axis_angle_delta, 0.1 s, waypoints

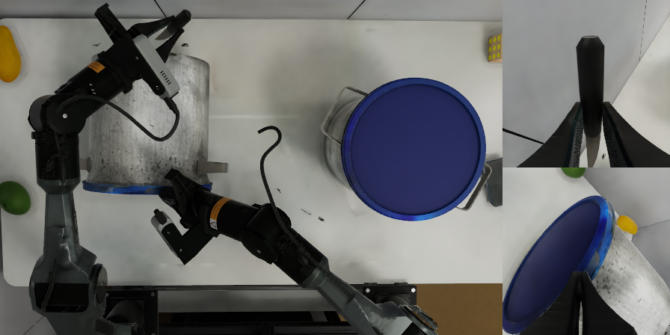R 294 168 257, 16 74 -65, 70 37 61, 0. L 566 145 330, 61 -64 -47, -78 -59 -21, 17. Camera 407 33 1097, -8 -2 -100, -1 -100 2

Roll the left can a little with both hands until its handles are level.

right position: 0.2 -0.3 -1.0; rotation: -0.87 0.47 0.11 1.2
left position: -0.7 -0.4 0.9; rotation: 0.38 0.83 0.41 1.2; gripper: 0.0
